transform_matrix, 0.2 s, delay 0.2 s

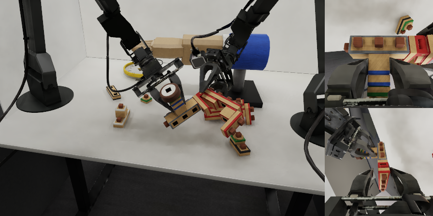R 192 -66 143, -79 34 -51, 39 -35 -85, 51. L 144 15 129, -32 -66 -68, 47 -74 48, 31. Camera -451 -73 476, 84 17 -52, 20 -98 0
right matrix: 0.468 0.395 -0.791 0.192 0.872 -0.350 0.341 -0.066 -0.142 -0.849 -0.508 0.143; gripper: 0.051
left matrix: 0.820 0.473 -0.322 0.144 0.167 -0.736 -0.656 0.015 -0.547 0.485 -0.682 0.129; gripper: 0.031

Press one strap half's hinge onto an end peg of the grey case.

right matrix: 0.470 0.395 -0.789 0.197 0.871 -0.351 0.343 -0.069 -0.141 -0.849 -0.509 0.146; gripper: 0.053
left matrix: 0.824 0.466 -0.323 0.134 0.156 -0.734 -0.660 0.018 -0.545 0.494 -0.678 0.125; gripper: 0.000
